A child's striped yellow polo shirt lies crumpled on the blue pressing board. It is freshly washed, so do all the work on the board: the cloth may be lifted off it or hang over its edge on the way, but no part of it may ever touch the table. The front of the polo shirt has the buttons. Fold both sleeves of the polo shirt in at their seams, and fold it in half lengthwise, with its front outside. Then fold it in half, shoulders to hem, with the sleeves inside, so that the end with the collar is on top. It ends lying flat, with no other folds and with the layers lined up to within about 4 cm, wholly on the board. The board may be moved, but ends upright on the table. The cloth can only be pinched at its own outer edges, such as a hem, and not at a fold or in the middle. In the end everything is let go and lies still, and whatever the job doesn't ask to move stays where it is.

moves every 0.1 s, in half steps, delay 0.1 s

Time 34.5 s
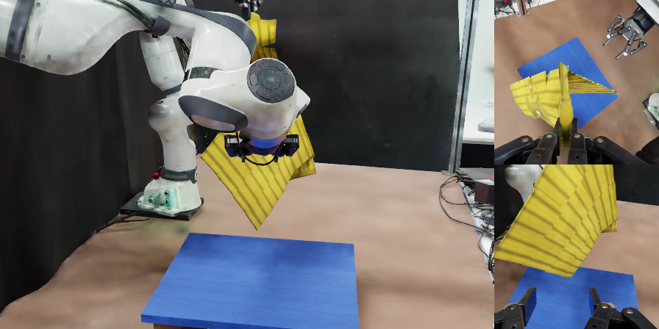C518 R506583518497558581600500503062e392520439 L501519590508591460432475431012e431518696

hold
hold
hold
hold
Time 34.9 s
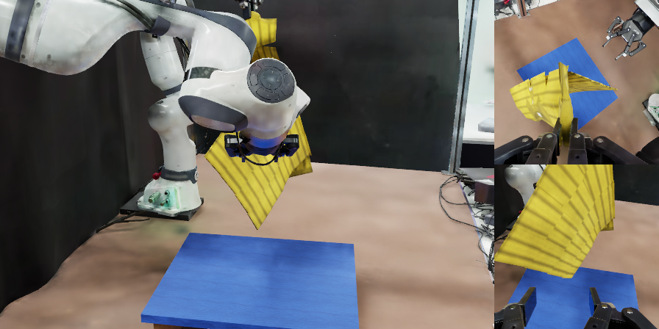C518 R506583518497558581600500503062e392520439 L501518590508591459432475431012e432518695

L497502503
L497502503
hold
hold
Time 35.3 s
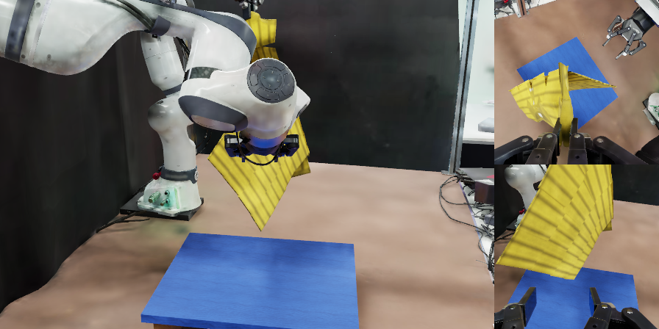C518 R506583518497558581600500503062e392520439 L501518590507591460432475431012e432518695

hold
hold
hold
hold
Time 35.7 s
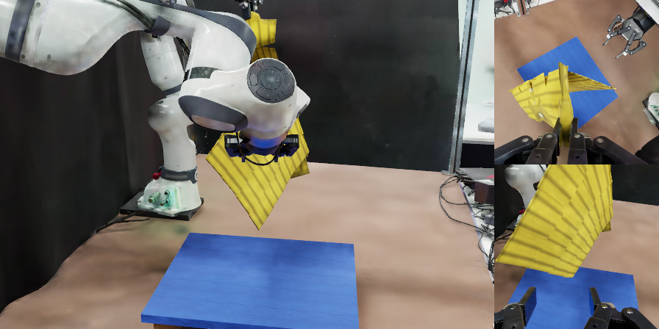C518 R506583518497558581600500503062e392520439 L501518590507591460432475431012e432518695

hold
hold
hold
hold
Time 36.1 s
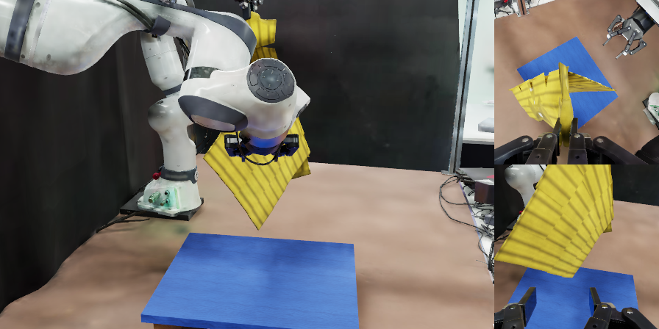C518 R506583518498558581600500503062e392520439 L501518590507591460432475431011e432518695

hold
hold
hold
hold
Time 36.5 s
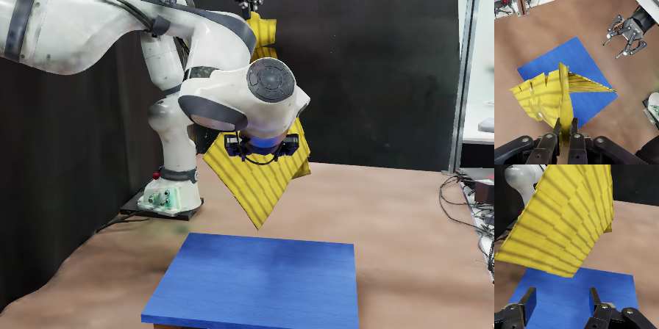C518 R506583518498558581600500503062e392520439 L501518590507591460432475431012e432518695

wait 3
R489498502497508501500
R479496505496514501500
R455488511491530501500
R433482516485544501500
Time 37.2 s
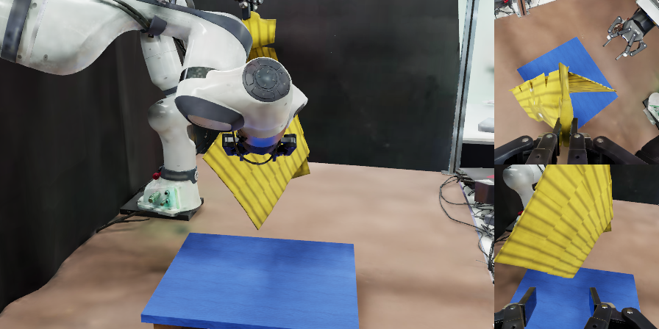C518 R504583518499559581600501500062e389520437 L501518590507591460432475431012e432518695

R401472520485560501500
R380464520487570500500
R366462517493578495500
R364468510498582493500
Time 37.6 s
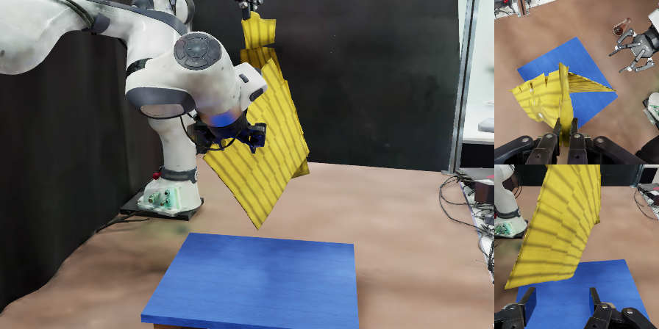C518 R493579525519565573596503472062e374520427 L501518590507591460432475431012e432518695

R381480506503580491500
R403492503506574489500
R439504499506560489500
R468510499505548491500
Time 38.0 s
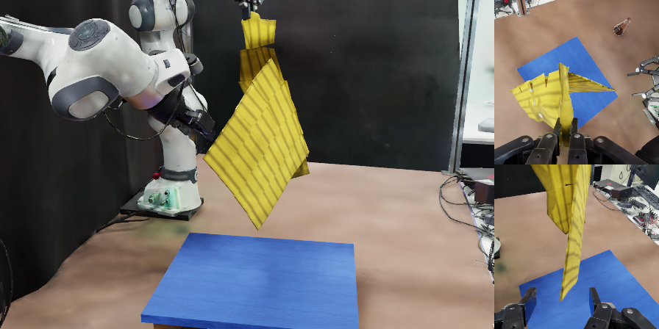C518 R473575531546563563580501440062e350525423 L501518590507591460432475431012e432518695

R496510494504532495500
R513508492501520496500
R520502492501512496500
R522498493501508496500
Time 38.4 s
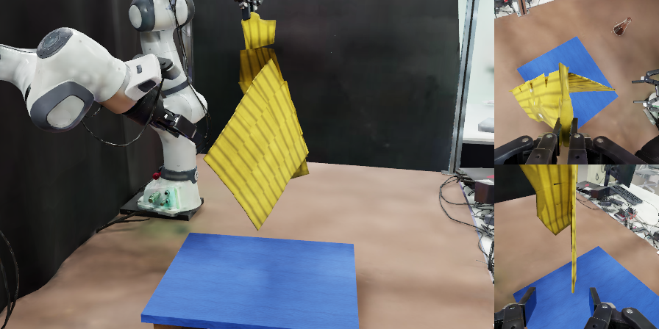C518 R469577532556561556571501429062e340528427 L501518590507591460432475431012e432518695

R518498496501506496500
R516498497
R515498499
R515498499
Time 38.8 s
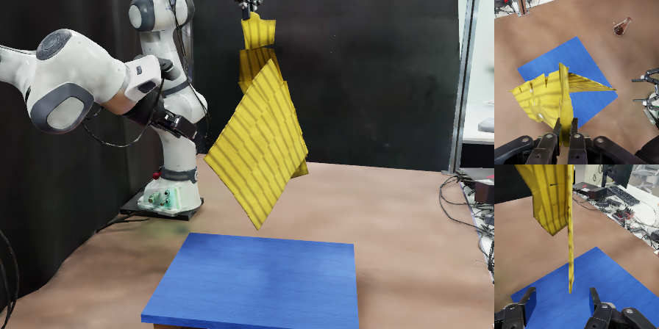C518 R470577531557561556570501428062e340528427 L501518590507591460432475431012e432518696

R513500500
R510502502
R506502502
R504500501
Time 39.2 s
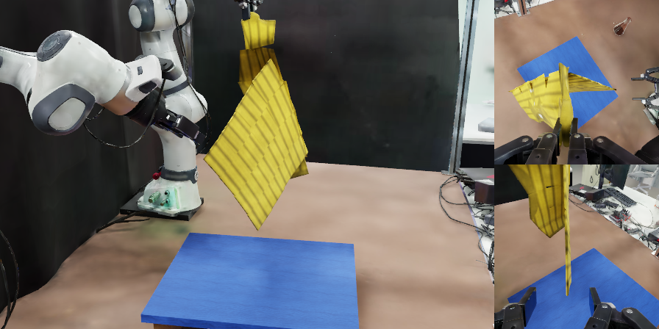C518 R471576531558560555569500427062e341528428 L501518590507591460432475431012e432518696

hold
R499496502
R499496502
R499496502
R499496502
R499496502
R499496502
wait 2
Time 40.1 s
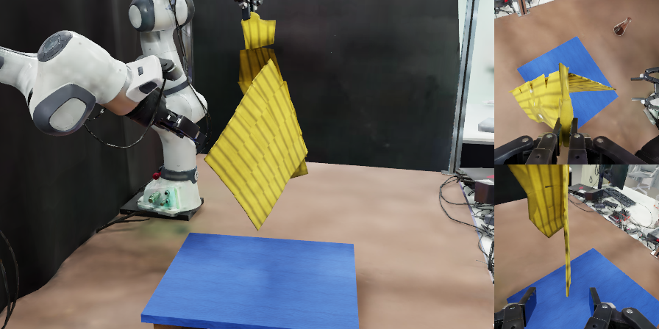C518 R471577531558560555568500427062e341528428 L501518590507591460432475431011e432518696

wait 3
R521526514
R540550530499498502500
R542552532
R536546534
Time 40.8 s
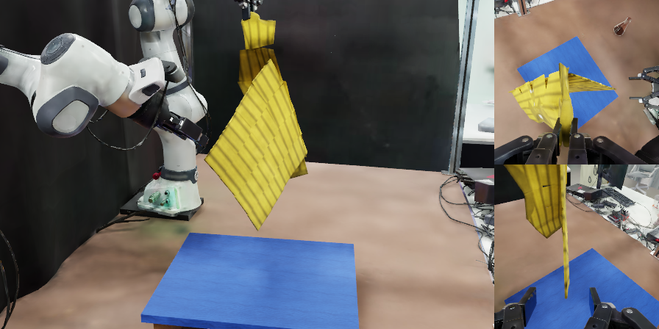C518 R473578531559560554568500427062e343527429 L501518590507591460432475431012e432518696

R541544540500494500500
R544542548501494498500
R541538545501494498491
R536536541500494500491
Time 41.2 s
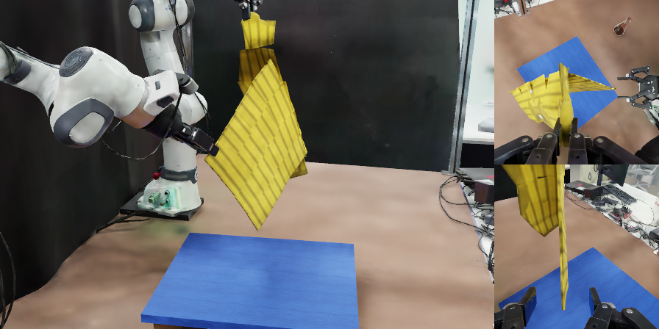C518 R479585536558560554568500427060e354522434 L501518590507591460432475431012e432518696

R526524529500496500489
R517512519
R507504511
R502500507
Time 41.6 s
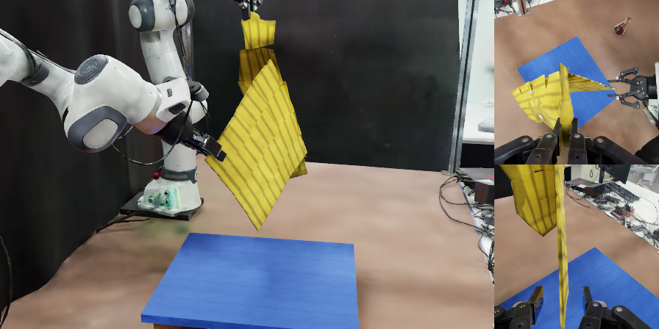C518 R482589540558561554568500427048e361520437 L501518590507591460432475431012e432518696

R501500504
hold
hold
hold
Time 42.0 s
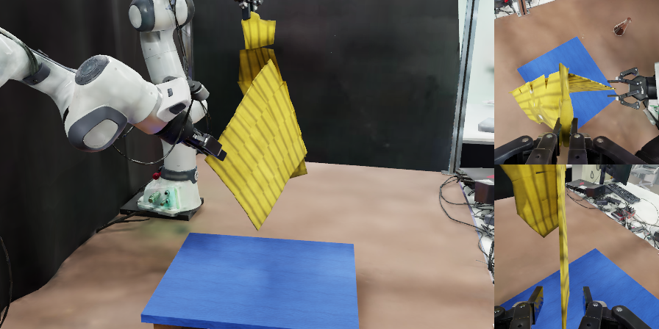C518 R482589540558561555569500427048e362520438 L501518590507591460432475431012e432518696

hold
hold
R500500500500500500460
R498498499500500500460
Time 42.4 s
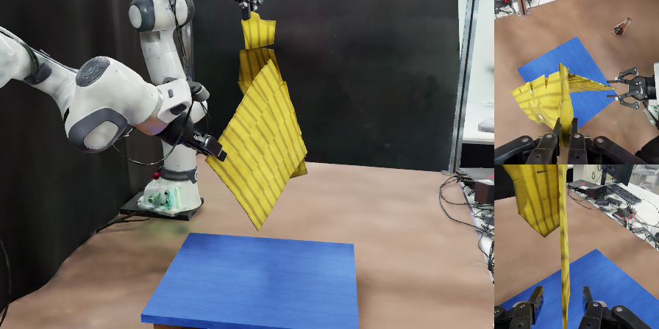C518 R482589541557561555569500428046e363520437 L501518590507591460432475431012e432518696

R499496497500500500460
R497496497500500500466
R497498497500500500475
R497498497500500500485
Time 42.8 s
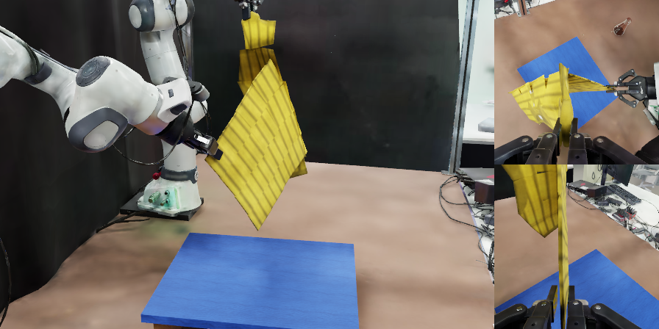C518 R483589541557560555569500428014e363520437 L501518590507591460432475431012e432518696

R497498497500500500487
R497498497500500500487
R497498497500500500487
R497498497
R497498497
R497498497
R497500497
R497500497
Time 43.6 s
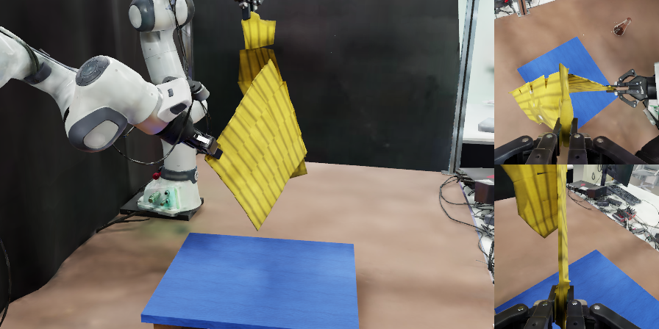C518 R483589541558560555569500428013e362520437 L501518590507591460432475431012e432518696

R497502497
R497504497
R497504497
R497504497
R497504497
R496504499
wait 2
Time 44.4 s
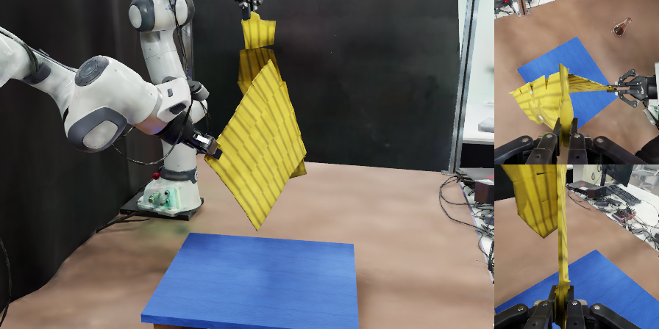C518 R482589540558560555569500428013e362520437 L501518590507591460432475431012e432518696

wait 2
R493494495497498503490 L494500500503502499490
R488490491494496504490 L488502498503506497490
R479476482488492509490 L474508497508514495490
R472464471484488509490 L460512498513520492490
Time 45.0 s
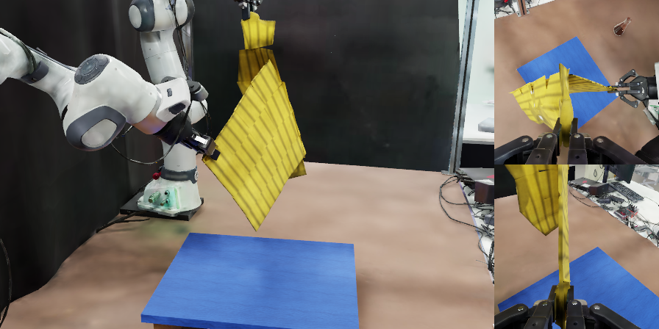C518 R481589540556562555570500429013e361520436 L500518590507591460432475431012e432518696

R461446460476484513490 L444518501519530490490
R452434451471480515490 L432522505526538486490
R440418438465474521490 L419526507531546484490
R433408427461472526490 L408526507536554483490
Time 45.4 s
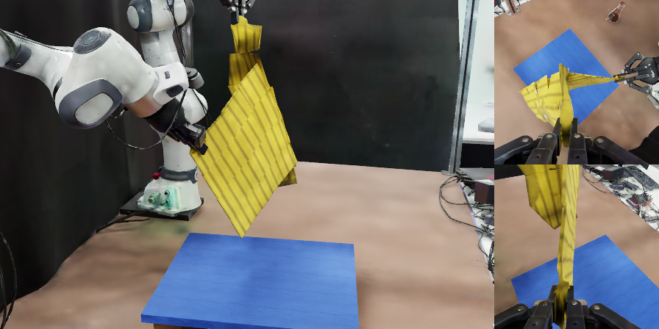C518 R473584535544573553578499437013e351523432 L492521588506594465422482440012e431519695

R424396415459464532490 L396528505538562484490
R420390409458458534490 L390528503542568485490
R424390411459456536490 L391528501542570490490
R431392415461454537490 L397526497541570492490
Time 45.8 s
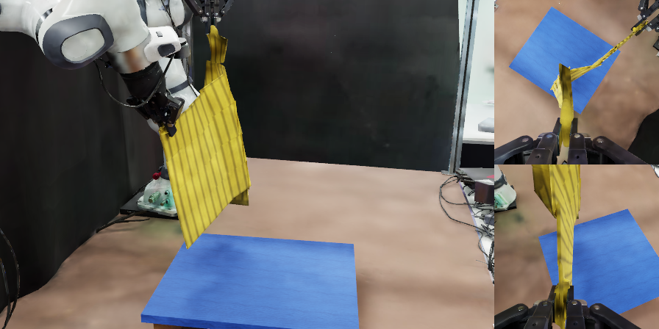C518 R457570523520588544589503454013e345526427 L475527588505598480407497463012e430519694

R443404428466456536490 L410522495537566497490
R456412439471460534490 L423518495534560500490
R473428452476466530490 L439512497529552502490
R485438460480470527490 L449508499525546501490
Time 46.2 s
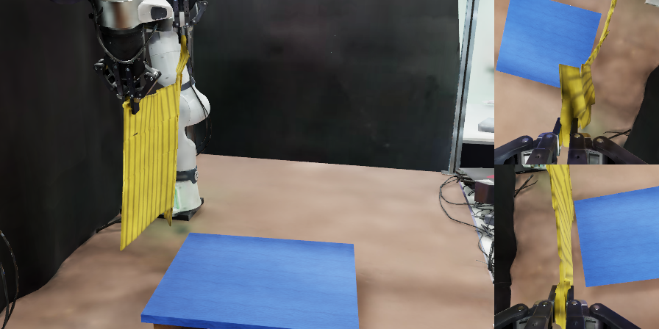C518 R442556510494595532595515474013e349525427 L459532587503600496400503493011e433519689

R496452471482478521490 L464502500521536501490
R504460478486482516490 L471498502516530502490
R515472488488490509490 L486494503513522500490
R524482494490494505490 L496492505509516499490
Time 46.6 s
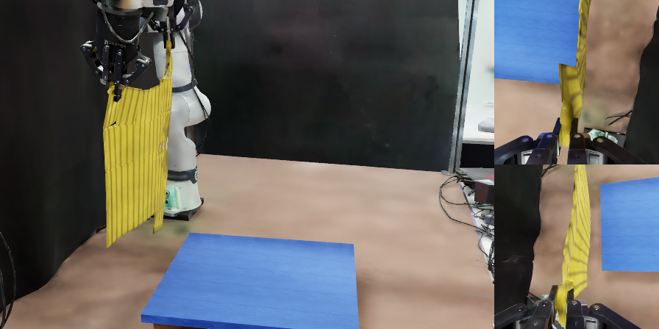C518 R436549505480595525596524484013e356522429 L452534586502600503400501508011e437519685

R528488499493498502490 L504490508507510498490
R530492500494500500490 L507490509507508498490
R530496500494502498490 L507490509507506498490
R530496500494502498490 L507490509505506498490
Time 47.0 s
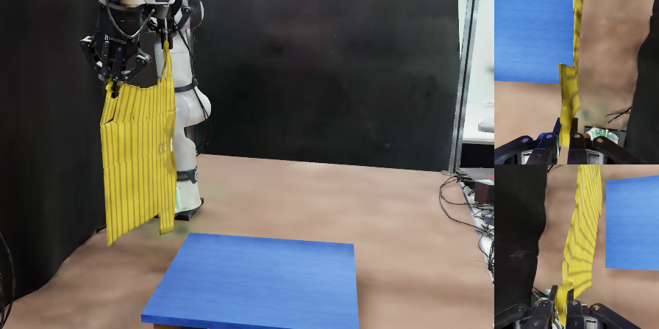C518 R435547504477594523595527487013e359521430 L451534586501600505401500512011e438519683

R525498501 L505492504505506498490
R518498502 L504494501
R510498502
hold
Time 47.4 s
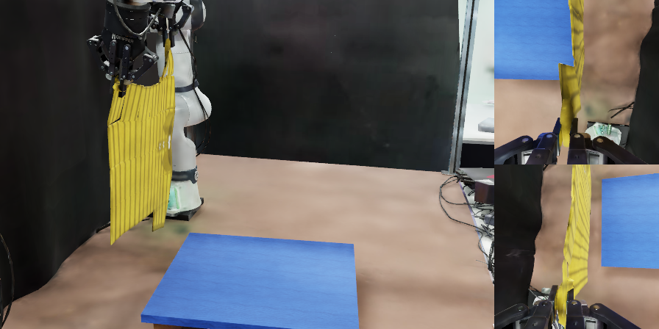C518 R439547504477595521596526486013e361521431 L452533587502600507401501515011e439519682

hold
R494498498
R494500498
R496502499
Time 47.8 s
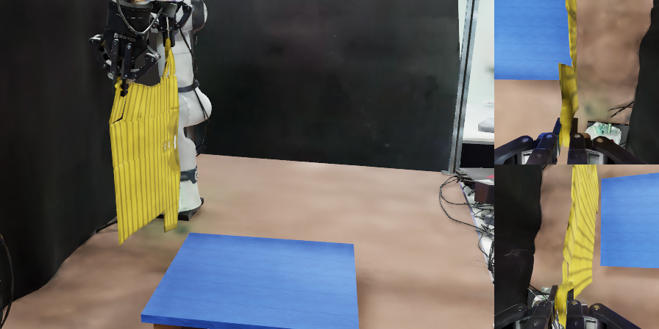C518 R439547504477595520596526486013e362520432 L452533586502600507401501515011e440520681

R496502499
R496502499
R496502499
R496502499
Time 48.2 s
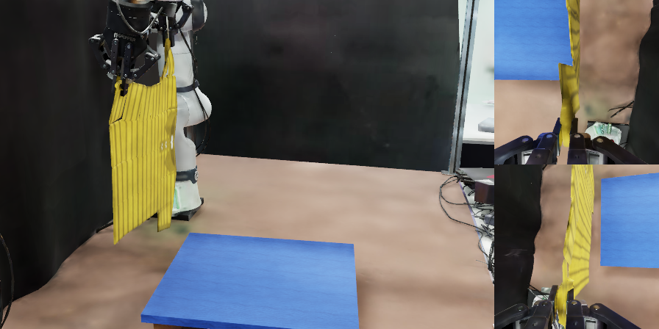C518 R439547504477595521596526486013e362520432 L452533586502600507401501516011e440520681

R496504499
R496504499
R498506499
R498506499
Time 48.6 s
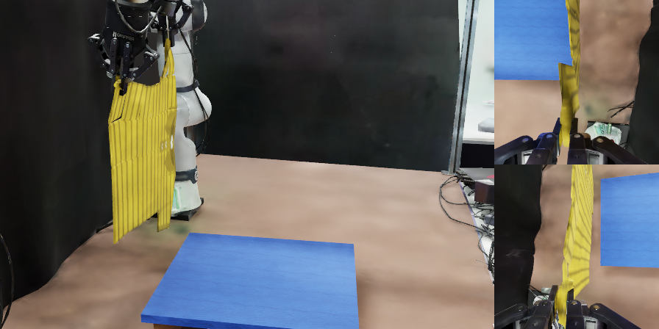C518 R439546504478595521596526485013e362520432 L452533586502600507401501516011e440520681

R499504502
hold
hold
hold
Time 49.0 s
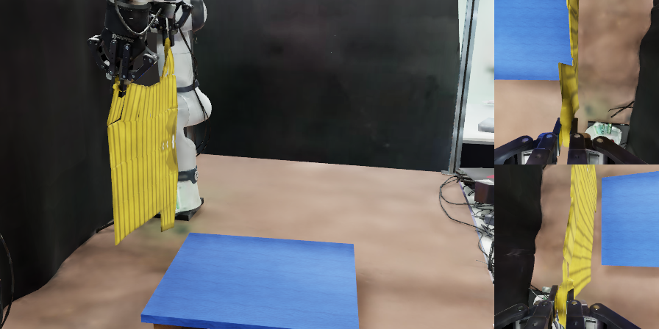C518 R438547504477595520595526485013e362520431 L452533587502600507401501516011e440520681

hold
hold
hold
hold
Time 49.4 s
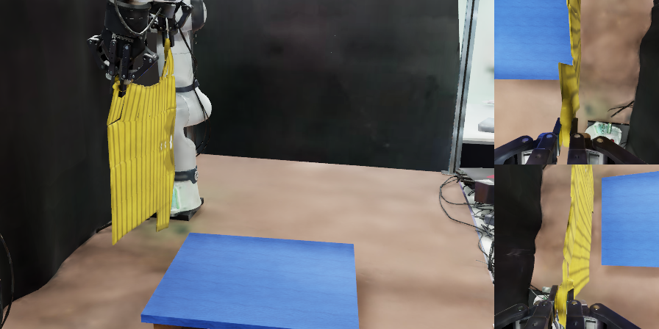C518 R438547504477595520595526485013e362520431 L452533587502600507401501516011e440520681

hold
hold
hold
hold
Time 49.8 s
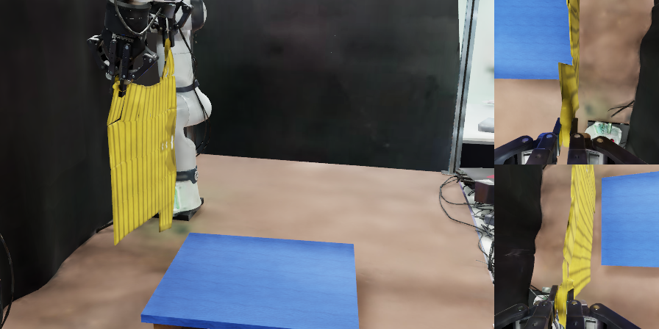C518 R438547504477595520595526485013e362520431 L452533587503600508401501515011e440520681

hold
hold
hold
hold
hold
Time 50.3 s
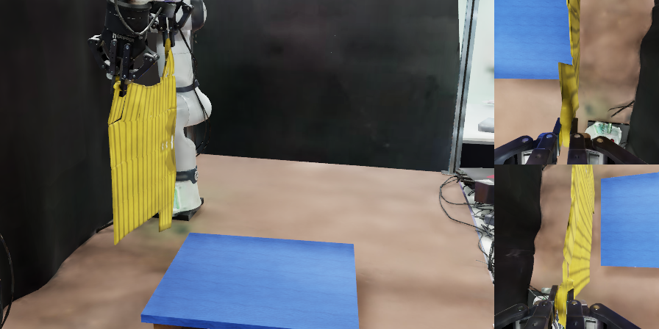C518 R439547504478595521596526485013e362520431 L452533587503600508401501515011e440520681

hold
hold
hold
hold
hold
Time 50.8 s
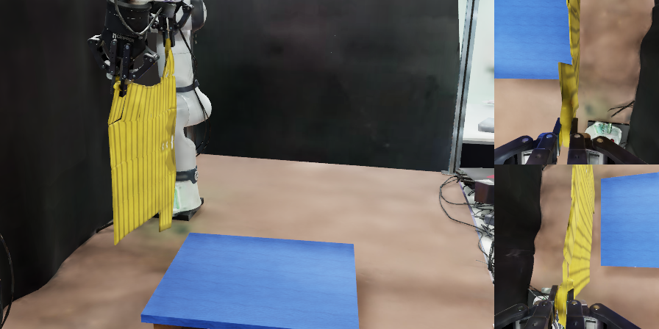C518 R439547504478595521596526485013e362520431 L452533587503600508401501515011e440520681

hold
hold
hold
hold
hold
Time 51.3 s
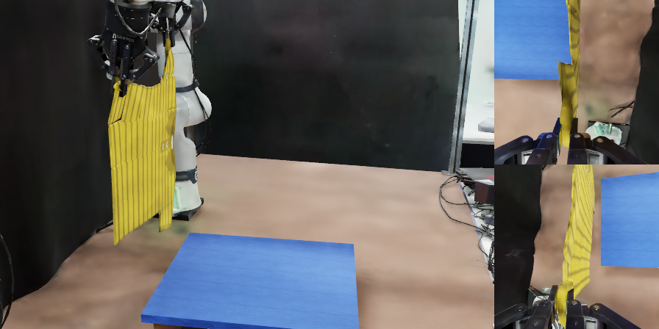C518 R439547504478595521595526485013e362520431 L452533587503600507401501515011e440520681

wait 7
R500514500 L498514499
R500526500 L498526499
R501558498501500504490 L500558500504500501490
R501584496502498507490 L502584501506500502490
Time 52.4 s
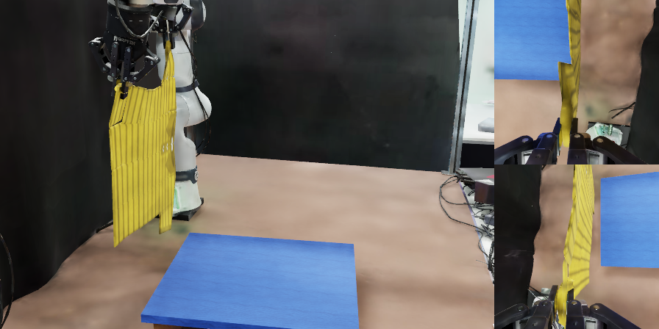C518 R439549505477595521595526485013e361521431 L452535586503600507401502514011e439519682

R515606493503498510490 L520608499508502503490
R529620489504498512490 L539620499508504503490
R557612483505498515490 L571614498506506502490
R580602478507498517490 L595604496504508501490
